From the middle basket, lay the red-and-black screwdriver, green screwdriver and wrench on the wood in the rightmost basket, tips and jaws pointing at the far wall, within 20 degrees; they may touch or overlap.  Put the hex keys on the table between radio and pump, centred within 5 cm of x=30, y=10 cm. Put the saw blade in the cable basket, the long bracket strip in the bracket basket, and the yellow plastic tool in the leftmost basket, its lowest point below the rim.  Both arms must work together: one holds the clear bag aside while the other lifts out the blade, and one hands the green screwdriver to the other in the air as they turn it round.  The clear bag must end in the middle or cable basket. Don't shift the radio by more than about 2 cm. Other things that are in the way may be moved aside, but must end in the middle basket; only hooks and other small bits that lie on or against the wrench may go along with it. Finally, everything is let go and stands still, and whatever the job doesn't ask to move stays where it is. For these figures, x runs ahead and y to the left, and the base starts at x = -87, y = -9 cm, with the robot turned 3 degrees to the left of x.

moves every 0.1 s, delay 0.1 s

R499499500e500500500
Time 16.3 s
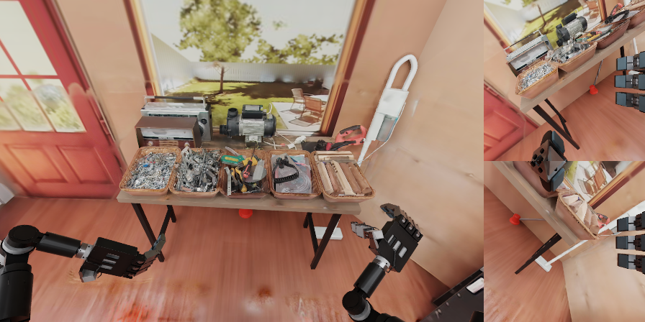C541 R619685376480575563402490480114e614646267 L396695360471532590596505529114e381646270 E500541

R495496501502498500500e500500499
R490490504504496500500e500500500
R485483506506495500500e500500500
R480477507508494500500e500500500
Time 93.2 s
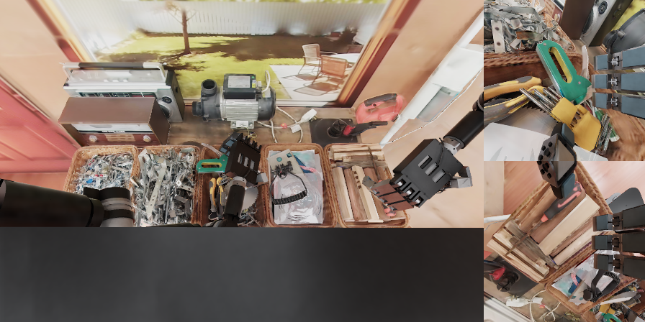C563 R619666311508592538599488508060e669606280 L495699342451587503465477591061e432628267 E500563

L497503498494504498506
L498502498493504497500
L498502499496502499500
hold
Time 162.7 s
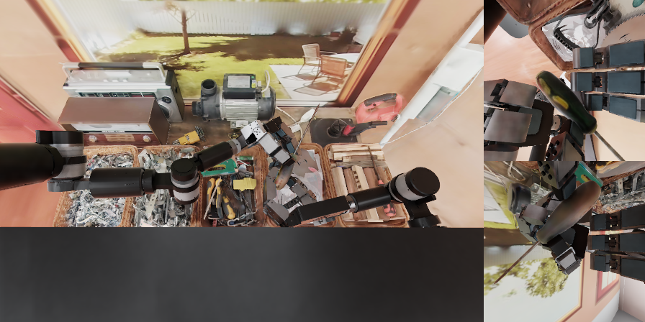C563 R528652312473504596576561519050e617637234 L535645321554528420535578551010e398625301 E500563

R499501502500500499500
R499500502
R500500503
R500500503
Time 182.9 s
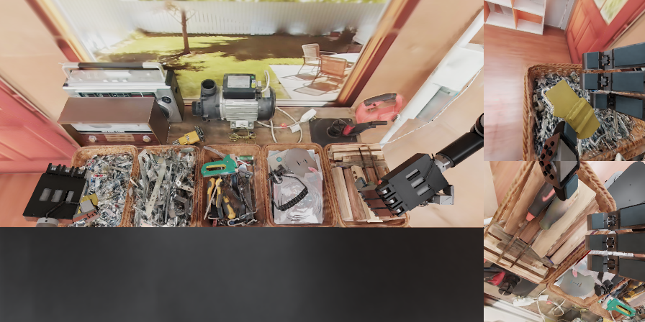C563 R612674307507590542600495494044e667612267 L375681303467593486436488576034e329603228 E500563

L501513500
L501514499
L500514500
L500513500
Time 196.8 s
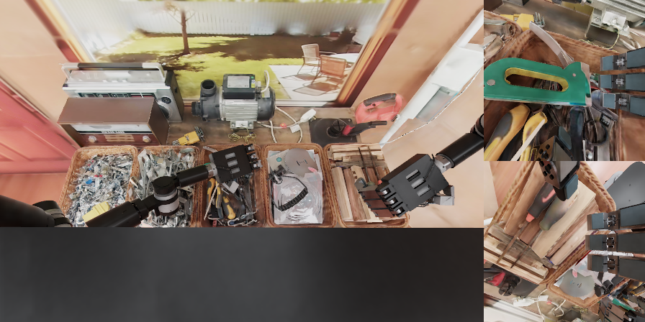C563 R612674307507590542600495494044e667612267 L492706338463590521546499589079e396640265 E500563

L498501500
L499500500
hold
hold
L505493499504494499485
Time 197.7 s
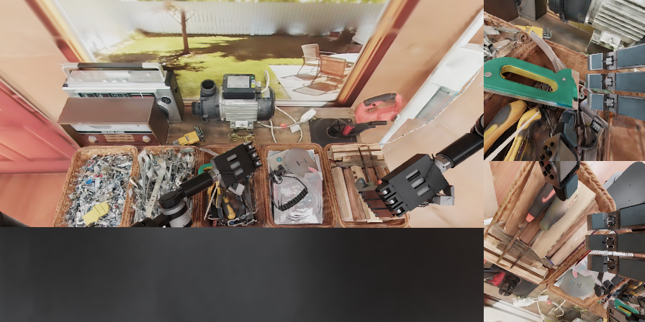C563 R612674307507590542600495494044e667612267 L494702339461588526532486594047e412638247 E500563

L509500494503493497490
L509502497505492498492
L509502496504491497500
L508498497502495497500e512492497
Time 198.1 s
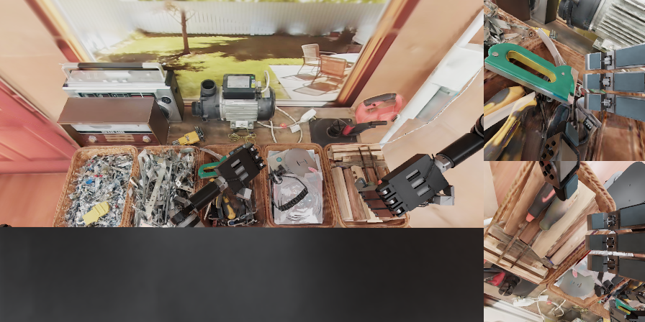C563 R612674307507590542600495494044e667612267 L497702337460587528520479596039e429630237 E500563

L505500497502496498491e505497500
L506502498504495499491
L508501497503494497500
L506500498503494498500
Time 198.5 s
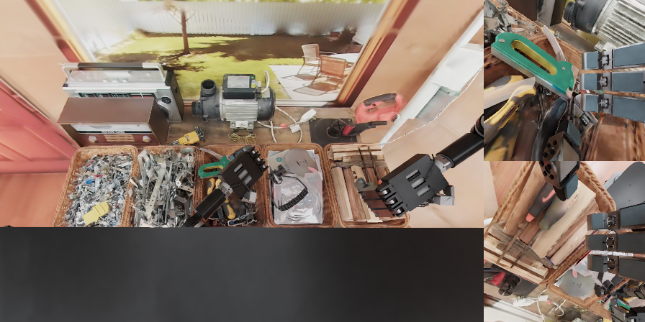C563 R612674307507590542600495494044e667612267 L500703336460587529513474596030e435626237 E500563

L505501499502495499500e505498505
L504502500501497498490e499502506
L503503500501498498490
L502502500
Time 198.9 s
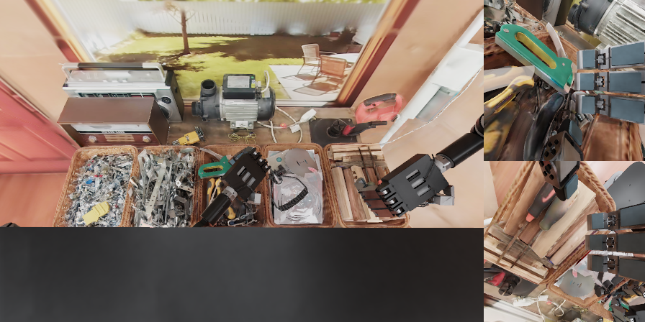C563 R612674307507590542600495494044e667612267 L502703335460587529506471596019e439625239 E500563

L502502500501498500500
L502502500
L502502500501499499500
L501502500
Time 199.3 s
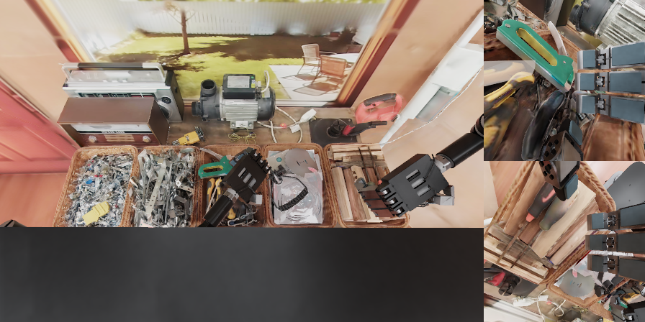C563 R612674307507590542600495494044e667612267 L503705335460587529504470595019e440624241 E500563

L501501500501499500500
L501501500
L501502500501498500500
L501502501
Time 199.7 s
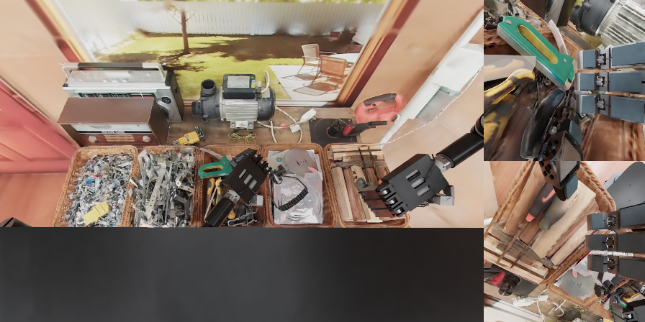C563 R612674307507590542600495494044e667612267 L503705335459586530503468595019e441624243 E500563

L502501501
L501501500501499499500
L501501500
L501501500501499500500
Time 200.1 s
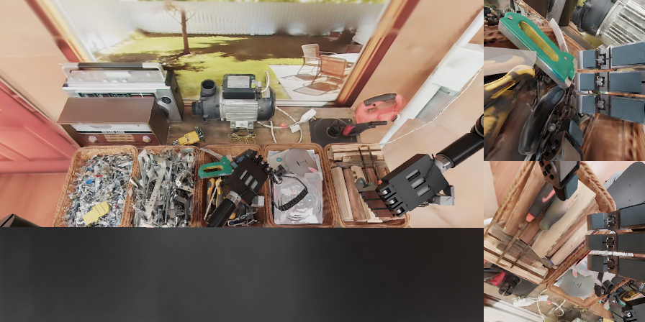C563 R612674307507590542600495494044e667612267 L504706335460586530501467595019e442623245 E500563

L501501500
hold
hold
hold
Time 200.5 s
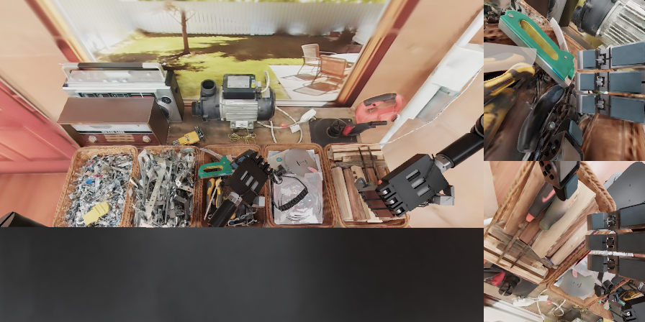C563 R612674307507590542600495494044e667612267 L504707335459586531501467594019e443623247 E500563

hold
L500501501
L500502500
L500502500
L499502500
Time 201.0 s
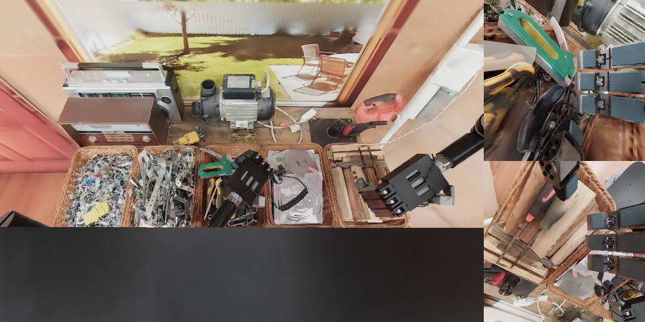C563 R612674307507590542600495494044e667612267 L504707335459586531501467594019e443623248 E500563

L499502501
L500502501e505497507
L500502500e505497507
L499502500
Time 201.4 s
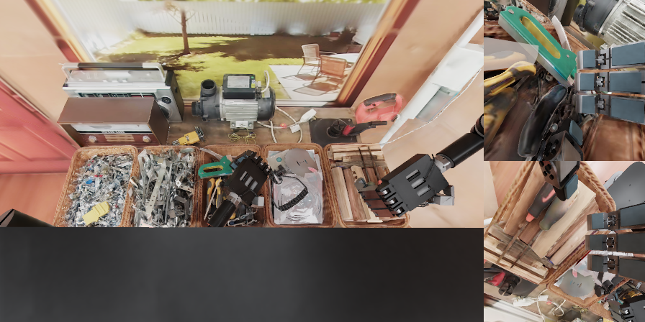C563 R612674307507590542600495494044e667612267 L504708335459586531501467594019e443623250 E500563

L500502500
L499502501
L499503501
L499503500
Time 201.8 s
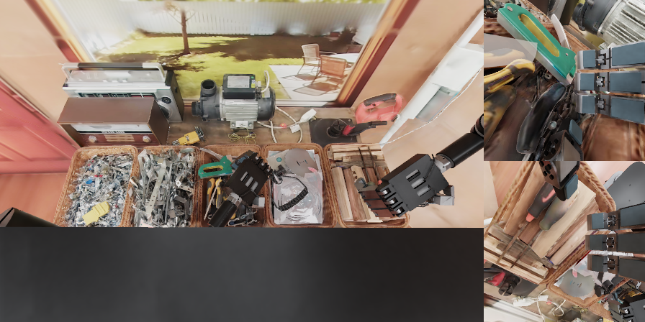C563 R612674307507590542600495494044e667612267 L504709335460586531501466594019e444623251 E500563

L500502500
L500500500
L500500500
hold
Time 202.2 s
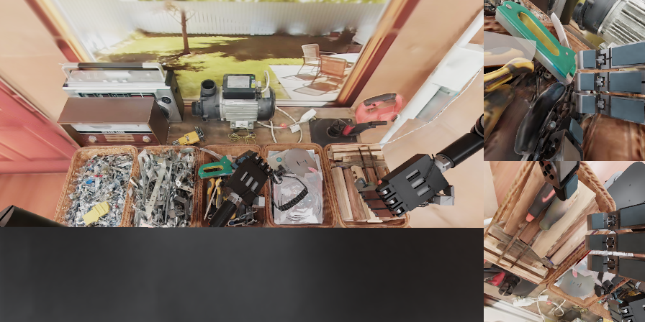C563 R612674307507590542600495494044e667612267 L504709335460586531501466594019e444623253 E500563

hold
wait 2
L499501500
L498502500499499499500
L497502500
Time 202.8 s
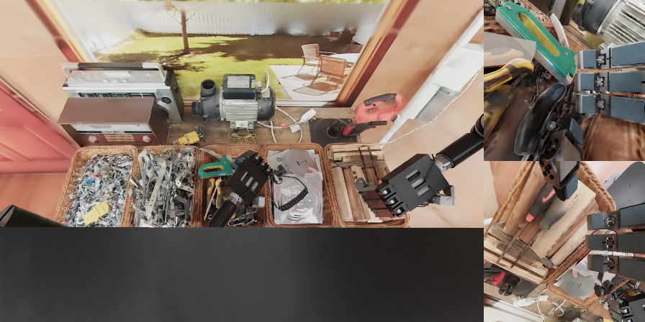C563 R612674307507590542600495494044e667612267 L504709335460586531500466594019e444623253 E500563

L496501500
L497501499
L497501499
L496501500
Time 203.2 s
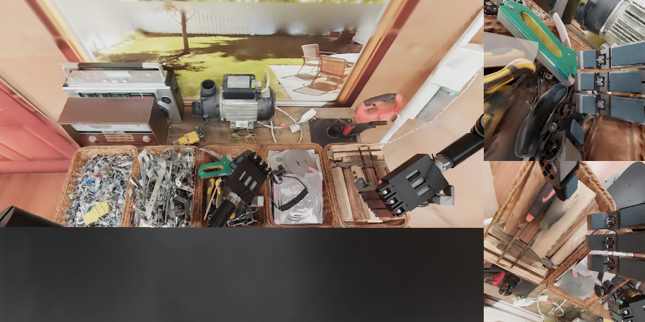C563 R612674307507590542600495494044e667612267 L504709336461587530499467594019e444623252 E500563

L496501499
L496501499
L496501499
L497501500
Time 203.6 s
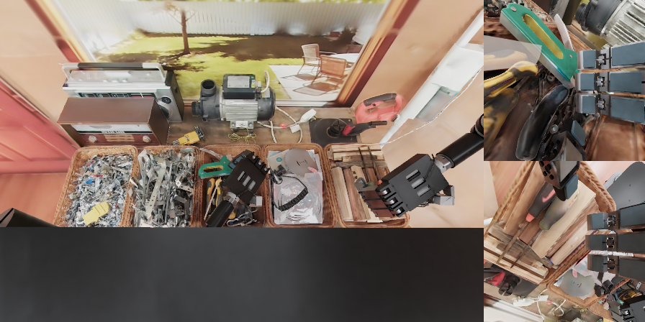C563 R612674307507590542600495494044e667612267 L502709336461587530499467594019e443624251 E500563

L497501500
L497501500
L497501500
L497501499
